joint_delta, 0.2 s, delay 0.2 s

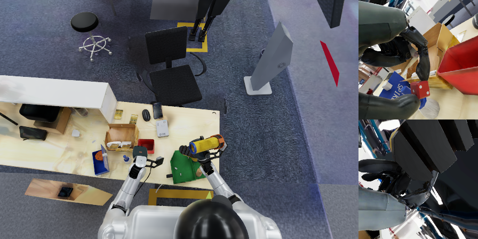R joints -22 8 33 -75 -76 47 -20, 370 -96 424, -31 10 95, 93 25 28, 54, tips 23 86 132, 2 163 142, -23 94 76, -48 99 82, -69 120 74. L joints -12 14 -20 -104 -65 -55 29, 390 252 141, 0 24 -97, -100 1 0, 18, tips 20 -65 80, 9 -131 135, -18 -101 65, -33 -120 76, -54 -128 64. Camera 46 55 1357, 45 -2 -89, -1 -100 2

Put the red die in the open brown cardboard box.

R500500500500500500500451t500499500i500499500r500500500 L513514529464504474512482m500500500
